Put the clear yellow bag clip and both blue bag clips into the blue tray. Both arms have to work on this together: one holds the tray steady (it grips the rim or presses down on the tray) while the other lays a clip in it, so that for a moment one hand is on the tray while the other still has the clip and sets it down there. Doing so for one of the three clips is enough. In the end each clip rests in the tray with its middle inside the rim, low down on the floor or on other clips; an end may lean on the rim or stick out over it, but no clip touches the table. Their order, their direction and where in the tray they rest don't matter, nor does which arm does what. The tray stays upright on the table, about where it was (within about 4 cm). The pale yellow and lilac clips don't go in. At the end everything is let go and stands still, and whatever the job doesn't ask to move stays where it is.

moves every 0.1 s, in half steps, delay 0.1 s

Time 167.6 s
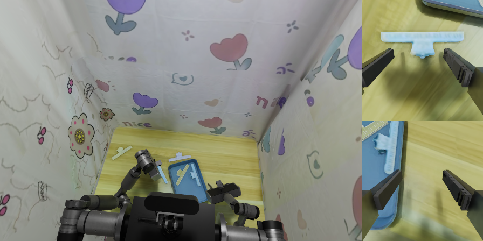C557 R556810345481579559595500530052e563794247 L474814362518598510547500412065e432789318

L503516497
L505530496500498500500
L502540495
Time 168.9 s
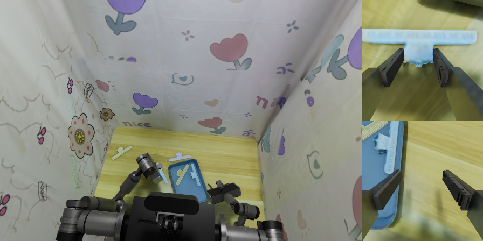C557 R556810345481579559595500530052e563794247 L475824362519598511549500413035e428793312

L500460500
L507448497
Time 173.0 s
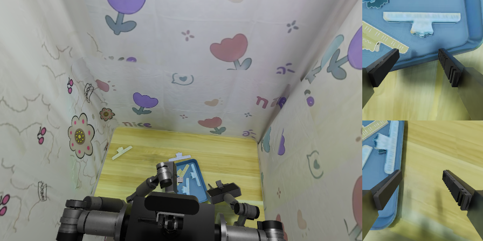C557 R556810345481579559595500530052e563794247 L504810339522598500504500400051e449784312

hold
hold
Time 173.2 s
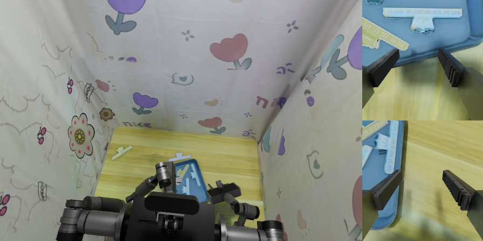C557 R556810345481579559595500530052e563794247 L503810339522598501504500400051e448785312

hold
hold
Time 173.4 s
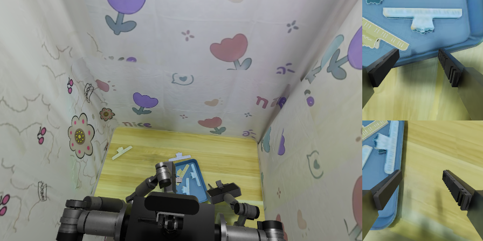C557 R556810345481579559595500530052e563794247 L503810339522598500504500400051e448785312

hold
hold
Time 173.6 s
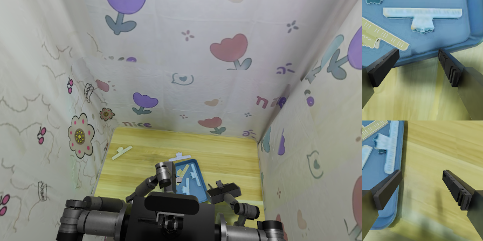C557 R556810345481579559595500530052e563794247 L503810339522598500504500400051e448785312

hold
hold
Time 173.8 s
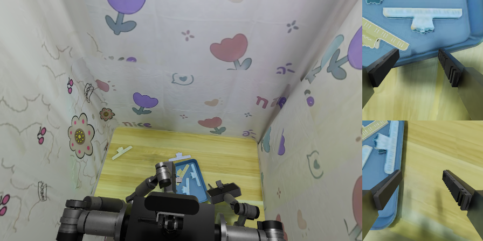C557 R556810345481579559595500530052e563794247 L503810339522598500504500400051e448785312

hold
hold
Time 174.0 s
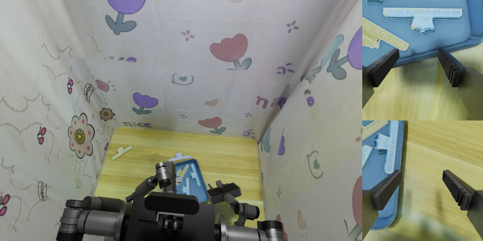C557 R556810345481579559595500530052e563794247 L503810339522598500504500400051e448785312

hold
hold
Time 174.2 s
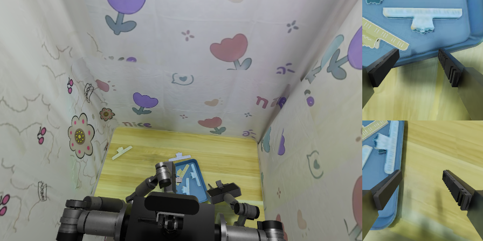C557 R556810345481579559595500530052e563794247 L503810339522598500504500400051e448785312

hold
hold
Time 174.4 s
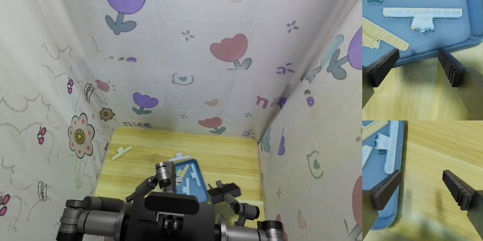C557 R556810345481579559595500530052e563794247 L503810339522598500504500400051e448785312

done
